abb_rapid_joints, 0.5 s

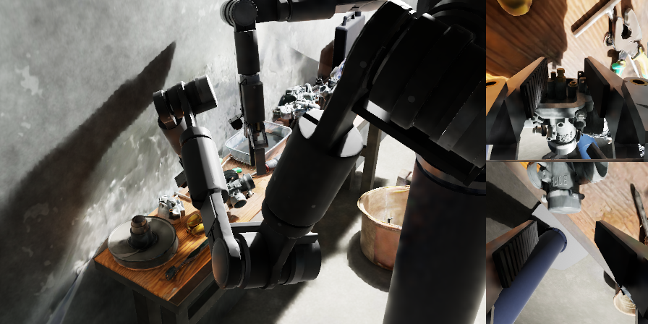R joints -26 100 24 -47 68 92 6, 422 28 97, -22 16 -96, 68 -68 -27, 56. L joints -110 -90 128 -95 -31 89 -98, 486 110 38, 5 -46 -89, 80 -52 31, 37. Camera -120 886 774, 47 -69 -55, -83 -56 0
T_ROB_R: MoveAbsJ [-26.5,100.3,23.9,-47.0,67.6,91.9,6.4], vmax, fine, tool0;
T_ROB_R: g_MoveTo 56.1;
T_ROB_L: MoveAbsJ [-109.6,-89.6,128.4,-95.2,-31.3,89.4,-98.1], vmax, fine, tool0;
T_ROB_L: g_MoveTo 36.6;

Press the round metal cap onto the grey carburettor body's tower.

T_ROB_R: MoveAbsJ [-25.7,96.2,23.8,-53.4,69.5,94.6,8.6], vmax, fine, tool0;
T_ROB_R: g_MoveTo 58.1;
T_ROB_L: MoveAbsJ [-110.6,-89.8,130.2,-94.6,-30.4,90.0,-97.5], vmax, fine, tool0;
T_ROB_L: g_MoveTo 0.0;
